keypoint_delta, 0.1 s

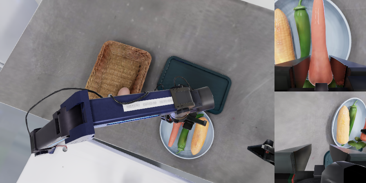R 363 660 -26, -48 86 18, -80 -52 30, 34. L 140 715 73, 17 98 -13, -91 20 37, 31. Camera 776, -1 97 24, 100 1 0

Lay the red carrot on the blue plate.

R500500500497498501504503498 L501516501507500502497503509
